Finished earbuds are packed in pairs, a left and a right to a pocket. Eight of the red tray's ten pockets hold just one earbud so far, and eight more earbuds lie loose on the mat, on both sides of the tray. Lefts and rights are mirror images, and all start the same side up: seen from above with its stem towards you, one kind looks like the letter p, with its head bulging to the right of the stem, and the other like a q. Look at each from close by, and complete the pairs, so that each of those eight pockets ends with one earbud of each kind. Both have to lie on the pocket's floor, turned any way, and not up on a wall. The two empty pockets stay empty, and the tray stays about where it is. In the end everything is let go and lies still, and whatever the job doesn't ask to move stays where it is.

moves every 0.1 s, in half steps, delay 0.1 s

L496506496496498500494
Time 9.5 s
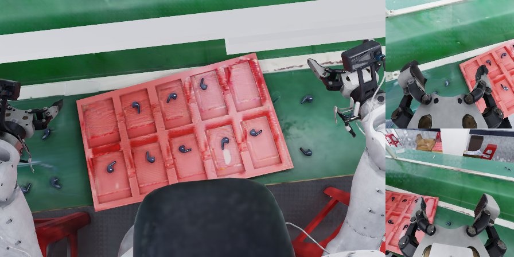C580 R571736338463528589592499539121e580760218 L405762317515558580599498483120e419754198

L493510492490496499494
L476530474472492500481
L461548459456486501484
L449562449444482502472e428472523
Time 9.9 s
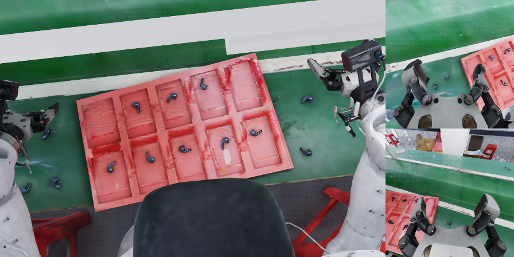C580 R571736338463528589592499539121e580760218 L403765314513566574599496487109e417754199

L446570442436480502479e394450521
L438580436432480504469
L438588436432480504479
L438586438437482506474e385384543
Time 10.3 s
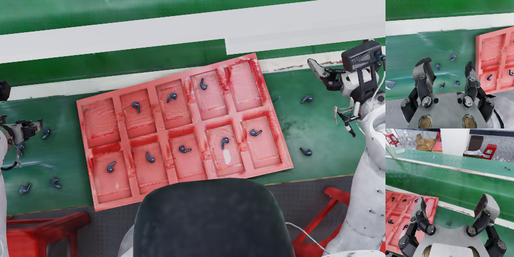C580 R571736338463528589592499539121e580760218 L392782301505594534600493507069e395741204

L443578444443484506483e428408558
L458550465464490506485
L475526484484494503492
L492510495
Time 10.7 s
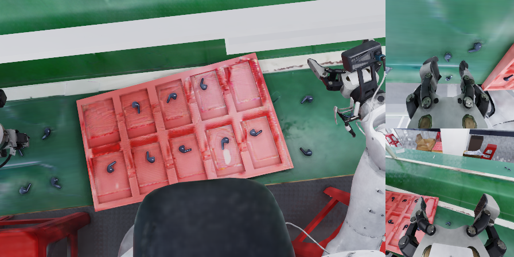C580 R571736338463528589592499539121e580760218 L383795292500600502598499518045e381726213

L498504498e492488503
Le492488503
L494500498
hold
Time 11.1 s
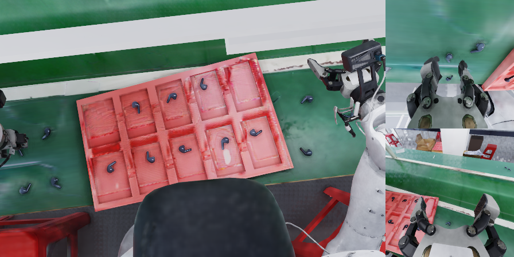C580 R571736338463528589592499539121e580760218 L383796291501600501598499518042e380724214

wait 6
L502512498
L502524494
L503534490498500500500
L505538490e492486505
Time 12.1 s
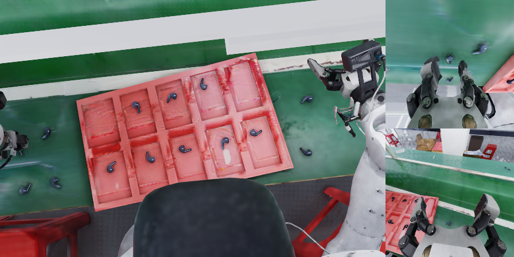C580 R571736338463528589592499539121e580760218 L382799291500600501598500519042e380724213

L504530494e487478509
L492518495
L498508500498500502470
L500504500500500502470
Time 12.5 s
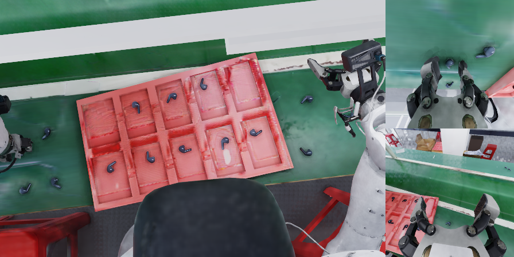C580 R571736338463528589592499539121e580760218 L383804289500600500598500518037e379722214

L502502502500500500481e494488506
L502502500500500500494e494486506
L500500500500500500494
L500500500500500500494
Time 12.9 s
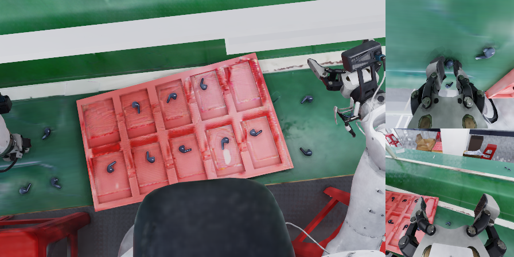C580 R571736338463528589592499539121e580760218 L383804290499600500598501519019e378721215

L502500500500500500504
hold
hold
hold
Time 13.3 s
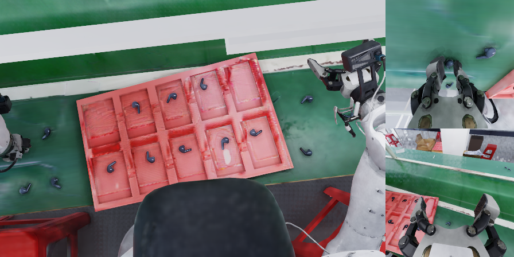C580 R571736338463528589592499539121e580760218 L383804290499600500598501519019e378721215

hold
R502506498498498498494 L500488500
R506510494494496496494 L500476500
R519534485483490485481 L500456502
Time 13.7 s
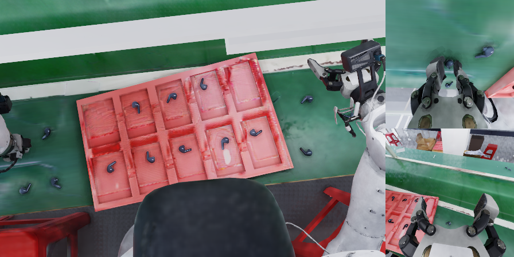C580 R571737338462529588592498540117e582759218 L383803289500600500598500519019e378720215

R529552478476484474484 L502444504500502500500e480460503
R542568473470478468472 L531446512500520500500e483462511
R546576467464476464480 L557454516500536502500
R552580465462476462470e612432499 L603472523502554500500
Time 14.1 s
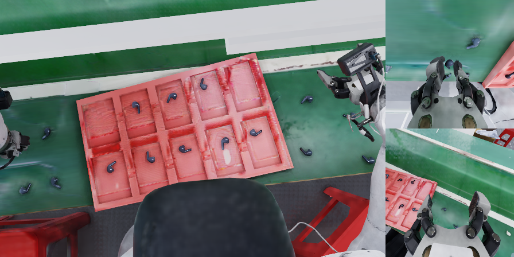C580 R577748333458552575584490553088e594754219 L388793290500600499600500510019e376715216

R546580465462474462479e614418501 L628488528502566498500
R548586463461472459474 L646498529500574498500
R546584463460472461483 L646498531500574498500e533516578
R546580465460474461485e572410531 L648498532500574498500e536498589
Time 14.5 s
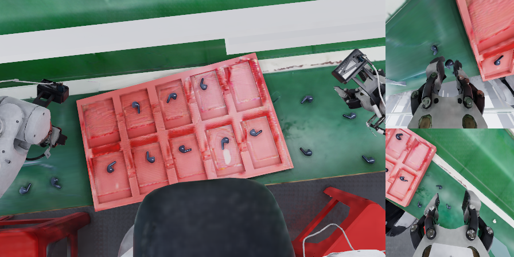C580 R587765325465580549568486572054e613739221 L413791295500600499593500462019e381720226

R546578465462474462492e568400538 L642496533502576500500
R551580461462474462500 L642496533502576500500
R548580463462474462500 L642500531500572500500e568494597
R540566470466478466500e507466555 L622500530500564502500
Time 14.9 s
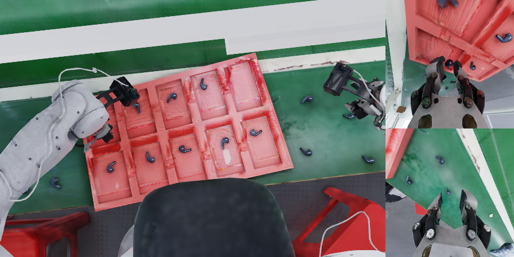C580 R597782317483597518550492586043e624725229 L443791301501600499559499419019e391721243

R533554478472480472500e499480550 L607500527502556502500
R527532488483486483500 L565500518502534500500
R508516497493494492500 L534500508500516500500e518474531
R504506498 L508500505e503472520
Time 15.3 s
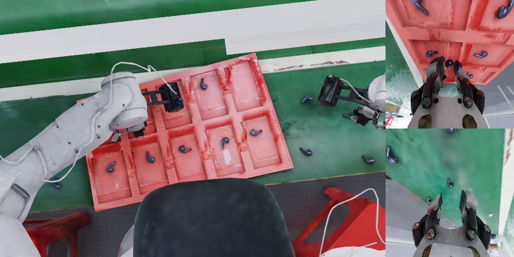C580 R603791312499600500538500592043e624722237 L461792305501600499530499404019e402720255

Re506488504 L498498506
Re506486504
R504498500
hold
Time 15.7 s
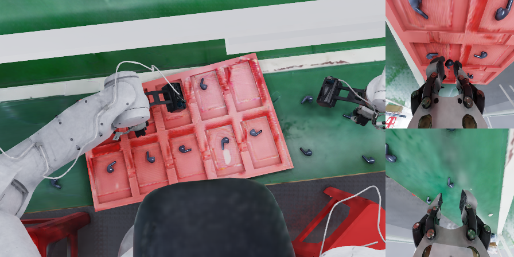C580 R603792312500600500537500593043e624721237 L462792305500600499528499404019e402717258

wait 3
R500508500 L500504502
R500518500 L500508502
R498532496 L500516500
R497542492e504490504 L500522498e499474514
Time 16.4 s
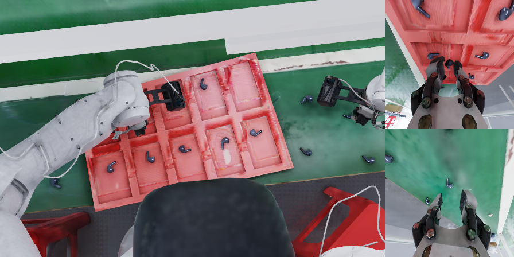C580 R603794313500600500538499593043e624721238 L461793306500600500528500404019e402717258

R499548492e503486508 L500530496e499472516
R508544495 L490532503
R502532496 L494528502
R496524496 L500520496
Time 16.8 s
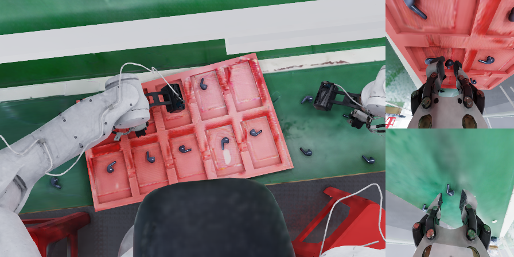C580 R604802312500600500538500593043e624720239 L461798306500600500528500404019e402714260

R498514498498498502470e503486508 L502512496500502500514e501484510
R498508498498498502470e505480510 L502508496500502500512e501476512
R506500500500500498481 L498500502502500502507
R500500500500500500494
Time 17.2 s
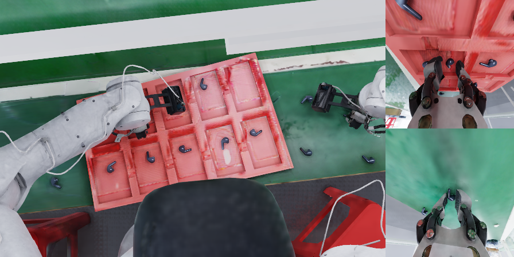C580 R603805311499600499537501593019e624719240 L461801306500600500528500404029e403712261

R500500498500500500494
R500500500500500500494
R500502500500500500504
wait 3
R498488500 L500492500
R500476500 L500484500
R498456500 L496468502
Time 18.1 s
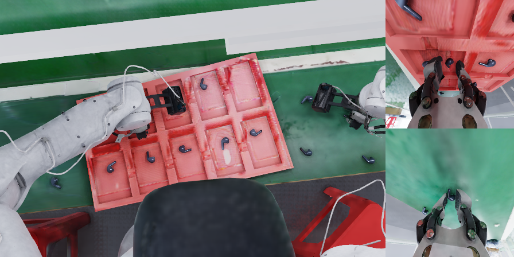C580 R603804311499600499537501593019e624718240 L462800306500600500528500404029e402711261

R496444502 L490458503e486464505
R468446494502490498500 L462460502500494500500e468456494
R443452482502484498500e512466503 L432466500500492500500
R404472464502476502500e506480506 L394482495500486500509
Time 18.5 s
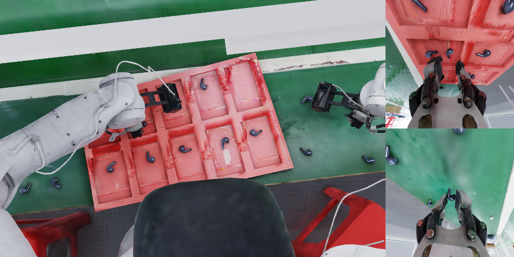C580 R599794309500600499534501594019e626715239 L457792305500600499530499405029e398705260

R387488455500468500500 L374494492502484500509
R369498448500466500500 L358500491500482500509
R361500447500466502500 L359502487500482500505
R361500447500464502500 L355508487500480502500
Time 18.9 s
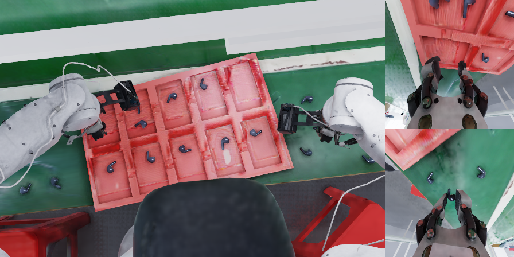C580 R576792300501600499514501599019e624716242 L432791304501600500540500408040e385701248

R363500447500466502500e464520558 L357514485498480502500
R379498454500470502500e466500568 L371518488498482500500
R398496465502472500500 L386520489500484500500
R435496480502482500500 L426516491500490502500
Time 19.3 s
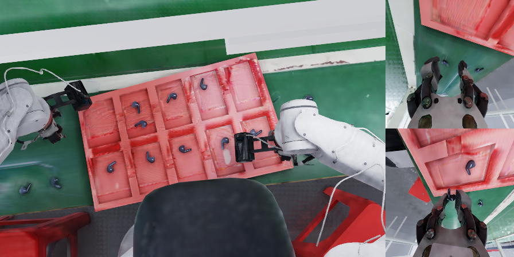C580 R550792290500600498492502600019e618721252 L406793302501600500550499413041e377698237

R467498488502490500500 L458512493498494502500
R490500497e495486518 L484508497
R494500498e499486512 L490504497e499508492
R502496502 L496502498
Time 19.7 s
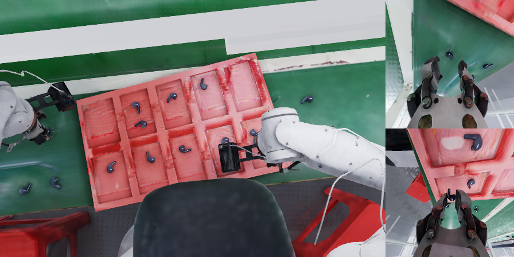C580 R543792288500600499485501599018e614720257 L399795301501600499553499415041e376698235

L496500500
L494500498
L494500498
L496500500
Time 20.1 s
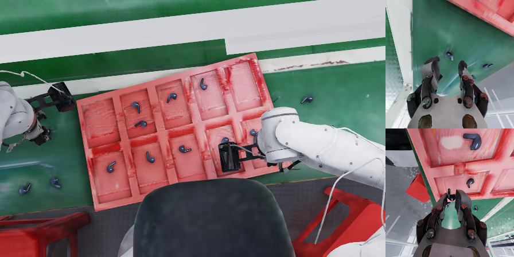C580 R543792288500600500485500599018e614719258 L398795301501600499553499415041e376699234

hold
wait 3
R500514500 L500512500
R500526500 L502526500
R502536496 L504536498502500500500
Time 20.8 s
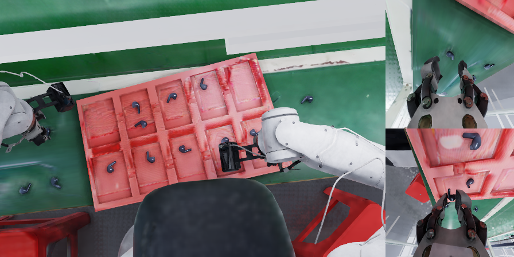C580 R543793288500600500485500599018e614719258 L398797301500600499553499415041e376699234

R500540496e495492512 L504540496
R500532496e495486516 L502532494
R502518504 L502522498
R500510504500500500514 L502512500500500500471
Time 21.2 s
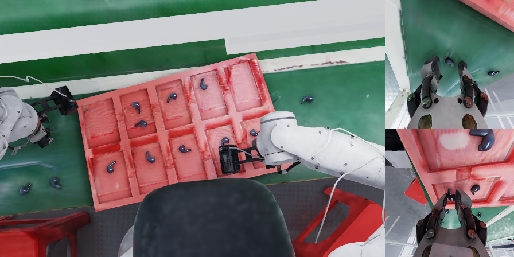C580 R544800287500600499485501599018e614719259 L398803300500600500553500415041e377702235

R498506502500500500512 L504506500500500500471
R498504500500500500508e497490510 L502502500500500500481
Re497490510 L502502500500500500494
L502502500500500500494
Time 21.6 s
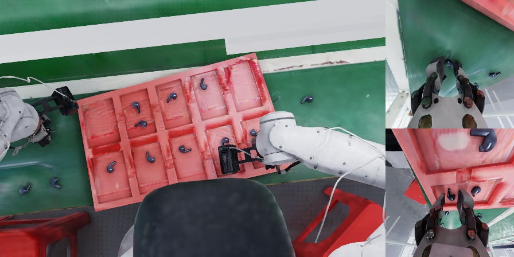C580 R544801287500600499485501599029e614718260 L398804300500600500553500415019e377702236

L502502500500500500494
L502502500500500500504
hold
R500492500 L502488500
R500482500 L502476500
R502468502 L502456502
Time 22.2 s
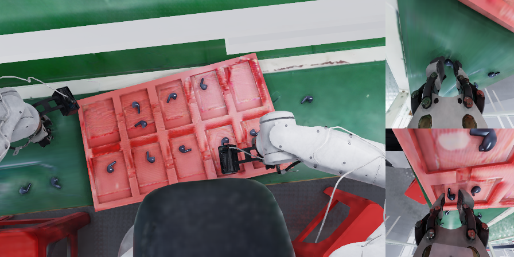C580 R544800287500600499485501599029e614717260 L398803300500600500553500415019e377702235

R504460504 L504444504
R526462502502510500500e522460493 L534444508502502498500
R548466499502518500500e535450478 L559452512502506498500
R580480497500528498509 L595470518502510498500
